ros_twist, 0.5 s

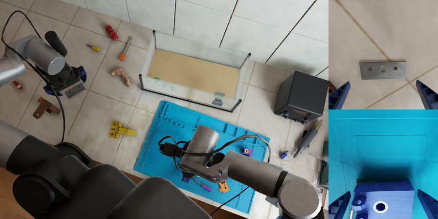R 258 -5 30, -1 2 -100, 94 34 0, 93. L 188 521 41, 0 -1 -100, 95 -31 0, 93. Camera 127 12 1055, 21 17 -96, 64 -77 0

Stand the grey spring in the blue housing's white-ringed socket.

right_twist: {linear: {x: 0.000, y: -0.001, z: 0.171}, angular: {x: -0.01, y: -0.01, z: 0.00}}
right_gripper: {position: 0.051}
left_twist: {linear: {x: 0.000, y: 0.000, z: 0.000}, angular: {x: 0.00, y: 0.00, z: 0.00}}
left_gripper: {position: 0.092}
